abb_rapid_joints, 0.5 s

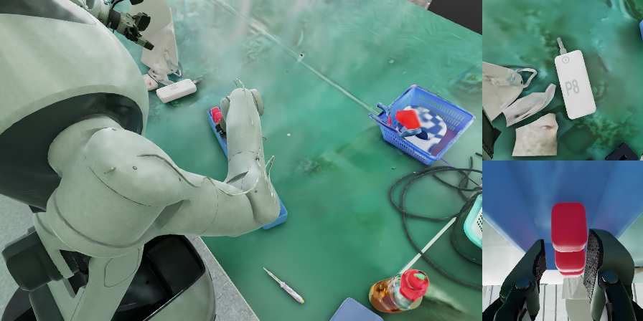R joints -43 -81 24 -72 125 19 -56, 399 97 49, 12 46 -88, -97 26 0, 33. L joints 103 -68 -136 -113 33 -49 -66, 351 445 247, 74 -31 -59, -39 -92 0, 121. Camera 3 -475 847, 36 45 -82, 78 -62 0
T_ROB_R: MoveAbsJ [-42.8,-80.9,23.8,-72.0,125.3,19.2,-56.1], vmax, fine, tool0;
T_ROB_R: g_MoveTo 32.6;
T_ROB_L: MoveAbsJ [102.6,-68.2,-135.9,-113.0,32.6,-49.1,-66.5], vmax, fine, tool0;
T_ROB_L: g_MoveTo 120.6;

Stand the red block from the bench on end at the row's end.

T_ROB_R: MoveAbsJ [-42.8,-79.3,24.3,-75.1,126.3,18.9,-58.1], vmax, fine, tool0;
T_ROB_R: g_MoveTo 31.5;
